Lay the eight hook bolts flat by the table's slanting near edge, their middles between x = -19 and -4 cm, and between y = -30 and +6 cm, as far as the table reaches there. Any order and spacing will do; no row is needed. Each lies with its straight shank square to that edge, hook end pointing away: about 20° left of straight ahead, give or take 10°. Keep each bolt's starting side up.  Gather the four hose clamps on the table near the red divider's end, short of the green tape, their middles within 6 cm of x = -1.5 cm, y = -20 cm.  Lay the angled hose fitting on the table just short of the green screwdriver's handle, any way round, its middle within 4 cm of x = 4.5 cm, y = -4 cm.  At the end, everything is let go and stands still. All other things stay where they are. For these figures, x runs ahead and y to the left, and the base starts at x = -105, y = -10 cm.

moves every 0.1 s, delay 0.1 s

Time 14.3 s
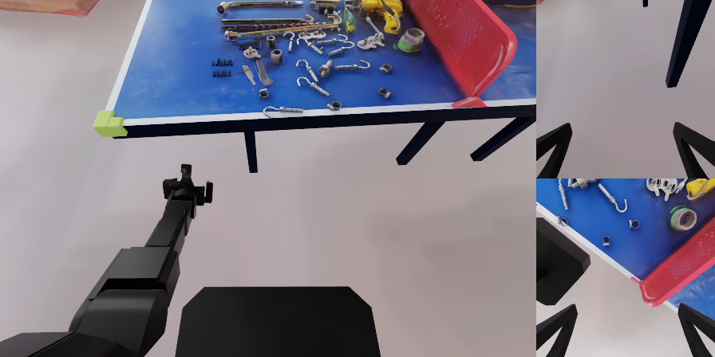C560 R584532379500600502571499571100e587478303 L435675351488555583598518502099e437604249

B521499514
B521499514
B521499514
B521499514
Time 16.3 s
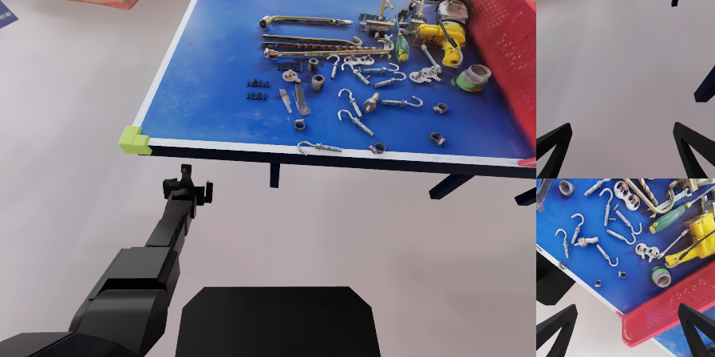C560 R586531377500600502572499570100e589477302 L437674351489555583598518501099e438603249

B521498514
B521498514
B521498514
B521499514
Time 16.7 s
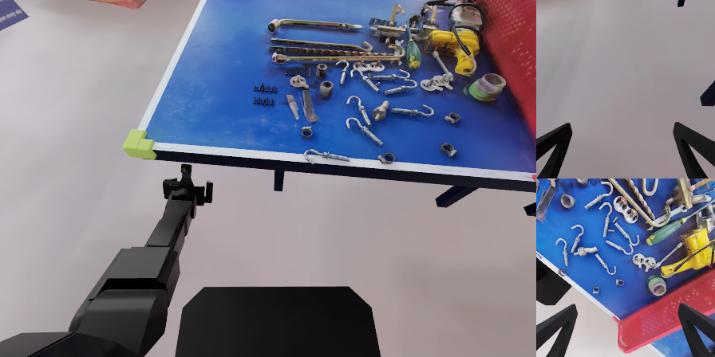C560 R582534378500600502571499571100e586481303 L434677350488555583598518502099e436606248

B521499514
B521499514
B521498514
B521498514
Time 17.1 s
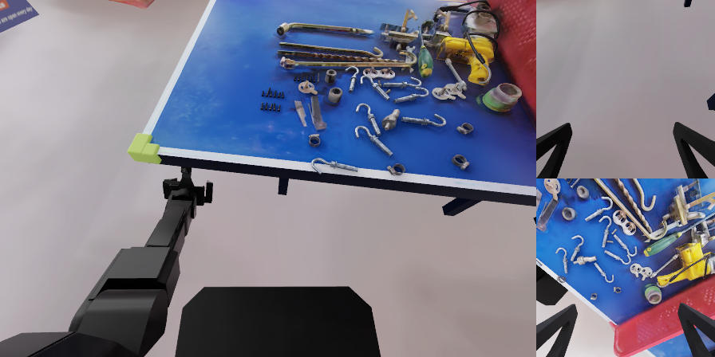C560 R581533377500600502571499570100e584479301 L432676351489555583598518501099e434604248

B516498509
B511499505
B507500502
hold
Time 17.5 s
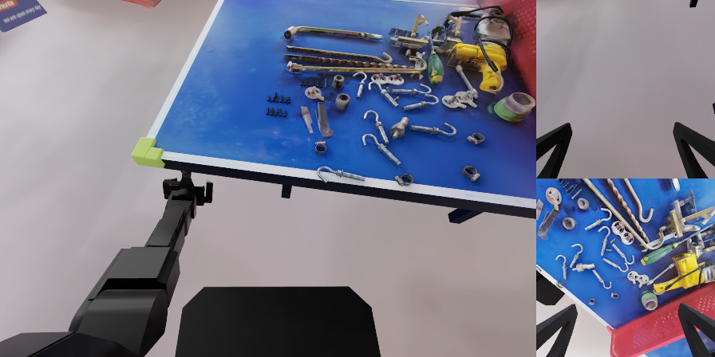C560 R581534376500600502571499570100e584480300 L432677349489555583598518501099e433605247

hold
hold
hold
R498510498500503501460
R496522495500506501460
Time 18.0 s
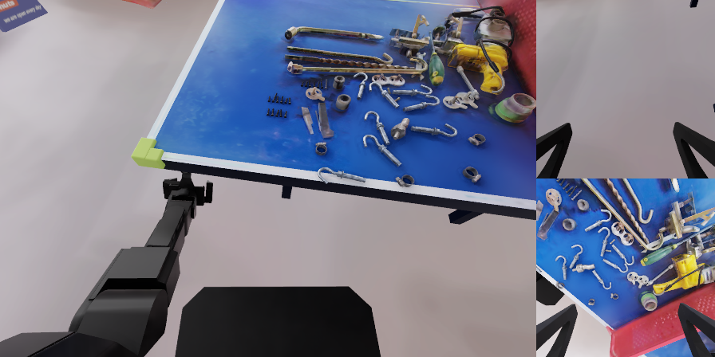C560 R579534376498600503573499568085e585480300 L432677349489555583598518501099e433605247

R493533489498504499460
R496538487497504499460e525513495
R496537488497503498468e525517497
R487542488498502503484
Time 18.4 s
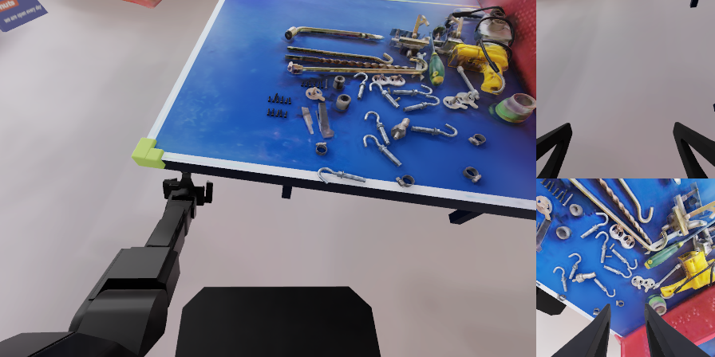C560 R577540374499600504579498561019e589477298 L432673349489555583598518501099e433601247

R490549487497502500500
R492547485496502499500
R495547486496503498500e519530502
R498549485496504498500e521534502
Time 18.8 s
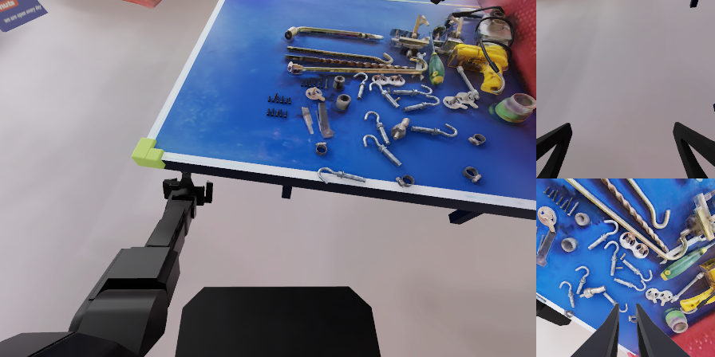C560 R574554372503600504582495557016e594483298 L432672349489555583598518501099e433601247

R489549485497504504500
R492543487498503499500
R492541488499502499500
R494544486498502499500e508529503
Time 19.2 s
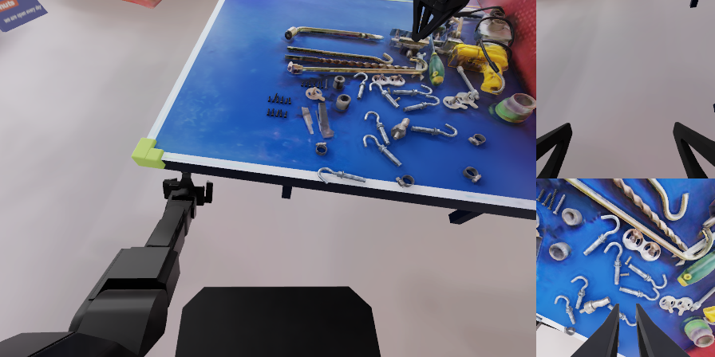C560 R570570368499600504587499550016e599493299 L432673349489555583598518501099e433601247

R498534487496501498500e508526502
R496529489497502501500
R497523495500503500500
R497523493
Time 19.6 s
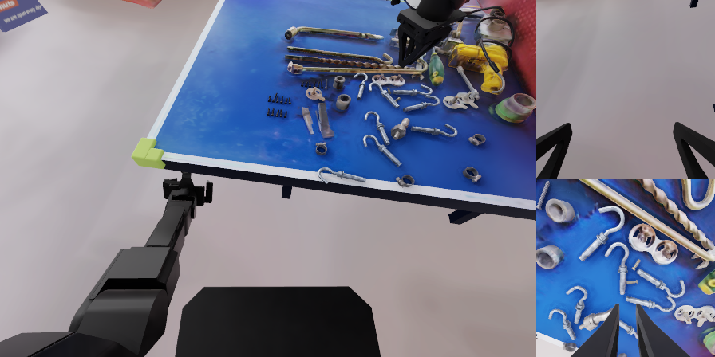C560 R569577366499600503589500546016e600498300 L432673349489555583598518501099e433601247

R498526490498501499500
R499522492
R499518493498500499500
R500515495e503513500
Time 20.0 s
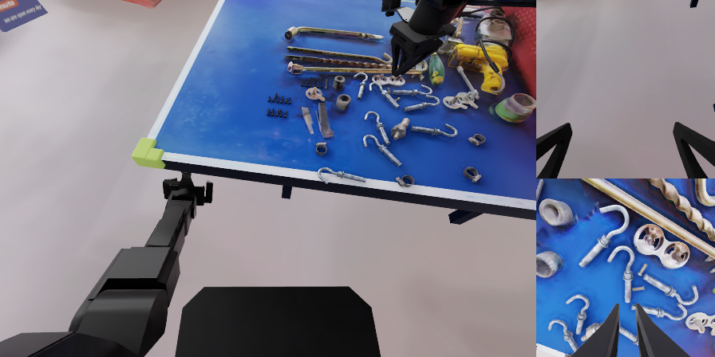C560 R568582365499600502590500544016e600501301 L432673349489555583598518501099e433601247

R501515495e503514500
R499515496
R503515497
R504515498
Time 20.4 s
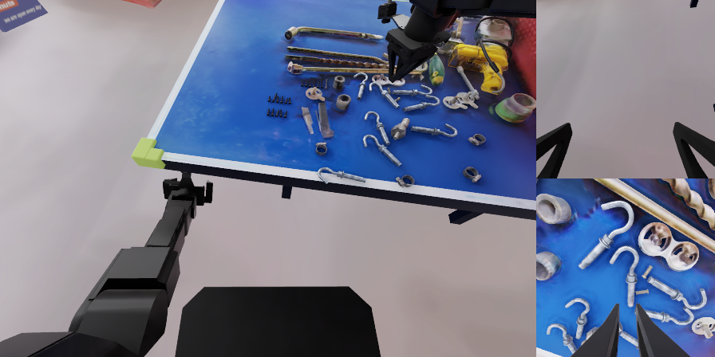C560 R567585364499600501589501545016e600503301 L432673349489555583598518501099e433601247

R503514498
R503511498
R504508499
R504508499
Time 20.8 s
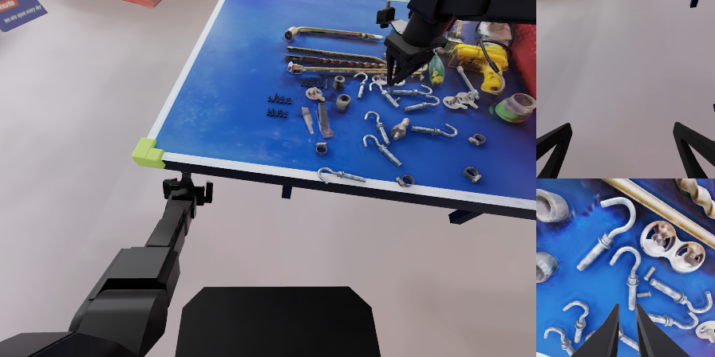C560 R567587364498600501589501545016e600504301 L432673349489555583598518501099e433601247

R504508499
R504508499
R502506499
R502502500
hold
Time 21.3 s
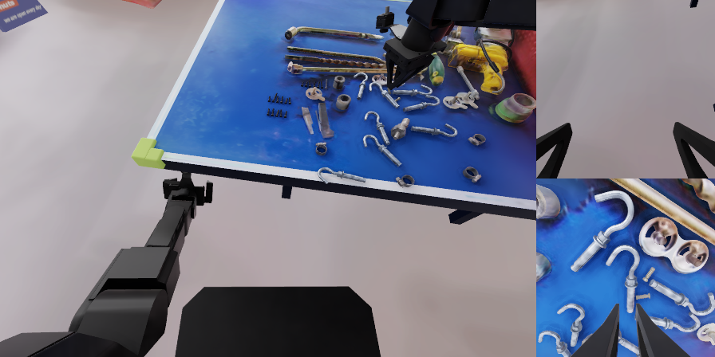C560 R568589363499600500589500545016e600505301 L432673349489555583598518501099e433601247

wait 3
R501503500500500500506
R501506500500501500506
R501506499
R500505499
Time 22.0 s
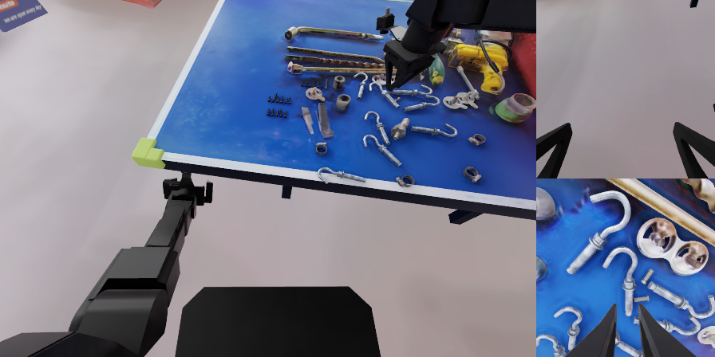C560 R568591363499600501590500544021e600506301 L432673349489555583598518501099e433601247

R501505499
R501506499
R501504499
hold
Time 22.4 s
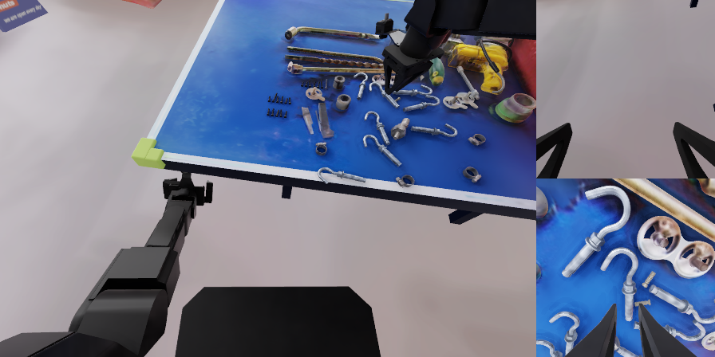C560 R569593363499600501590501544021e600507301 L432673349489555583598518501099e433601247

hold
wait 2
R500503500
R499507500501499499500
R500511499
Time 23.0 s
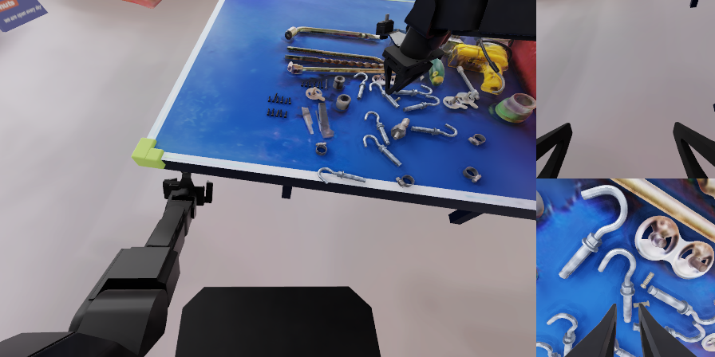C560 R569593364499600502590500544021e600508302 L432673349489555583598518501099e433601247

R499512497
R498510498
R498509499
R498507499
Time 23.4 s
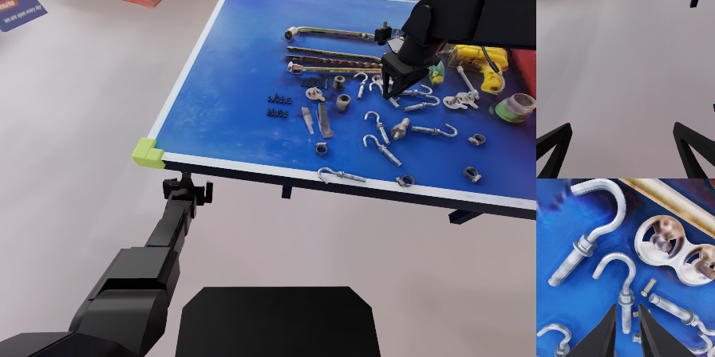C560 R569597364499600502590500543021e600510302 L432673349489555583598518501099e433601247

R499506499e500508501
R499504499499500499478e501506500
R497502499499501501478
R499502499499500501488
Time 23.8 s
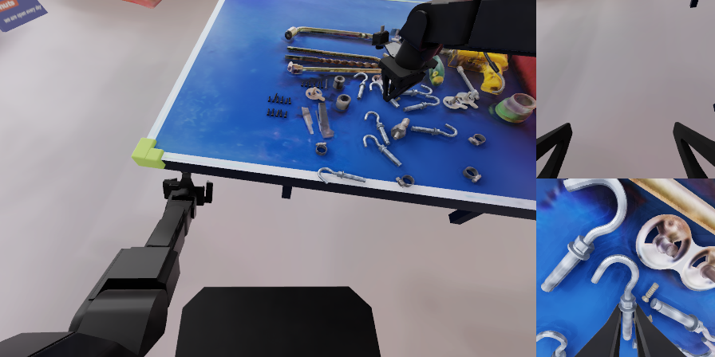C560 R569598364501600502590499544013e600512302 L432673349489555583598518501099e433601247

R499502499499500501488
R499502499500501500488
R498490498
R497478497
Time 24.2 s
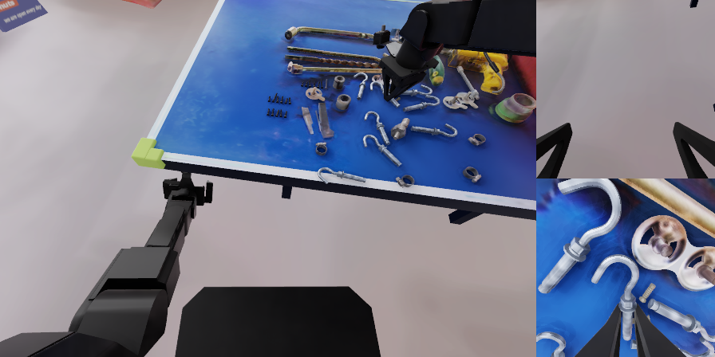C560 R570598364501600502591498542013e600511302 L432673349489555583598518501099e433601247

R495467498
R494458503502498502490
R498466506502499502490
R498480504
